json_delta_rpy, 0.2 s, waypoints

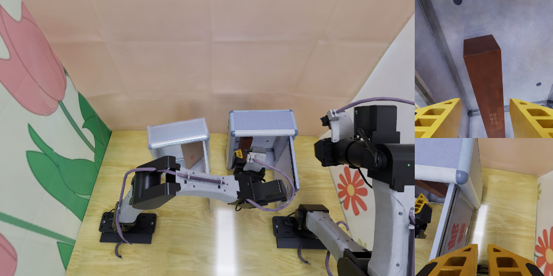R 150 -295 321, 56 10 -82, 17 -99 -1, 7. L 210 -110 170, 98 0 -19, -2 -99 -14, 42. Camera -163 1 873, 53 3 -85, 3 -100 -2

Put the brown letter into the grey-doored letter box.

{"right": {"position": {"x": 0.1, "y": 0.0, "z": 0.1}}, "left": {"position": {"x": -31.7, "y": -5.2, "z": 51.5}, "rotation": {"roll": -6.1, "pitch": -0.2, "yaw": -3.7}}}
